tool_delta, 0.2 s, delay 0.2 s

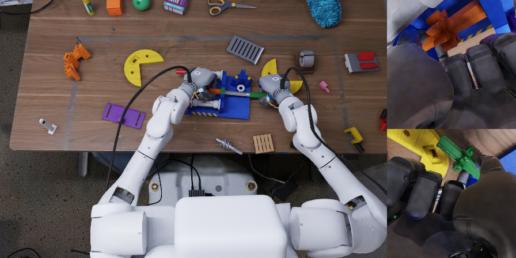R 249 1232 506, 0 100 0, -14 0 -99, 17, tips -54 -155 227, -53 -179 227, -25 -142 130, -7 -150 124, 12 -154 121. L 76 1230 524, 26 97 0, 8 -2 100, 17, tips -51 152 224, -52 178 226, -20 146 129, -1 148 123, 18 153 118. Camera 1279, 0 96 29, 100 0 0

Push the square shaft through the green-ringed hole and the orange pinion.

R490500500500500500483t500500500 L500500500500500500483t500500500i500500500
